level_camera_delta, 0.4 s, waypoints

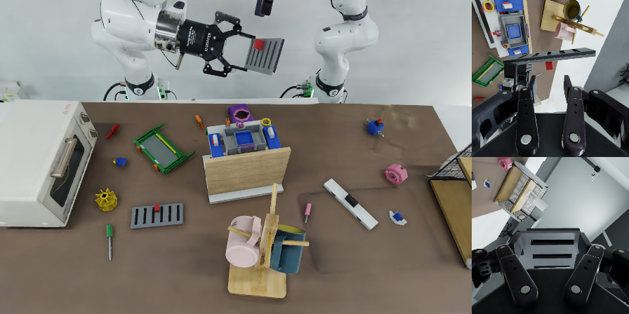R 42 434 618, 97 21 -11, 23 -77 59, 72. L 64 321 611, -18 81 -55, 17 -53 -83, 40. Camera 884, 2 81 58, 100 -2 0

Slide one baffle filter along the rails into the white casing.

R519470514504508487460 L499497494501501501499
